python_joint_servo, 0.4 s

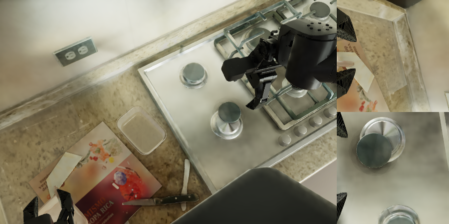R joints -19 -77 39 -122 -4 47 61, 347 -363 60, 3 13 -99, 98 -20 0, 90. L joints 45 19 5 -151 6 46 7, 347 271 106, 84 3 -54, -12 -97 -23, 49. Camera 149 19 814, 32 -19 -93, -50 -87 0
right.servo_j([-0.340, -1.340, 0.678, -2.122, -0.066, 0.812, 1.057])
right.gripper.move(0.090)
left.servo_j([0.778, 0.335, 0.088, -2.638, 0.113, 0.799, 0.123])
left.gripper.move(0.049)

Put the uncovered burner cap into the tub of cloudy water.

right.servo_j([-0.390, -1.289, 0.771, -2.269, -0.080, 1.006, 0.990])
left.gripper.move(0.050)
